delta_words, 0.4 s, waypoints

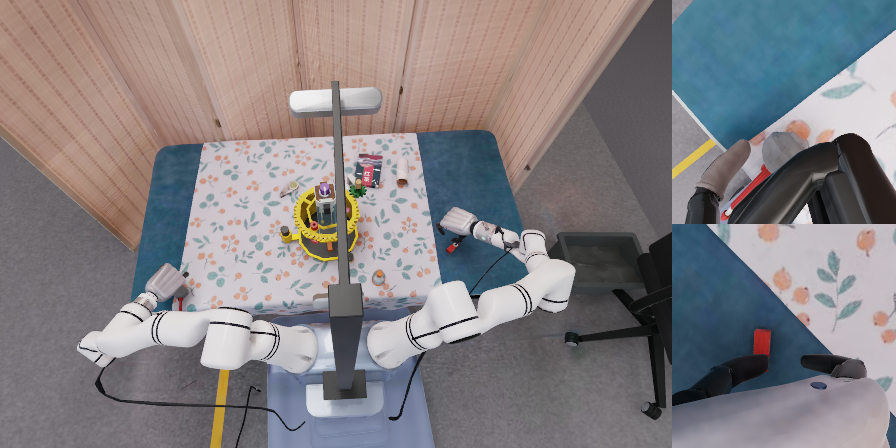R 370 1181 586, -10 98 -14, -72 3 69, 29, tips -8 97 120, -22 121 148, -26 82 95, -39 82 75, -57 86 66. L -551 1177 415, -12 99 10, 61 -1 79, 57, tips 19 86 125, 37 140 142, 39 81 90, 54 82 79, 65 87 60. Camera 1245, -1 88 48, 100 2 0

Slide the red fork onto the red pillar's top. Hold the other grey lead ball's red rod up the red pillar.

R right 13 down 12 near 12 tipaway 1 cw 3 tipleft 1 open 6t500500499i500499500 L right 0 open 7t500501499r500500500
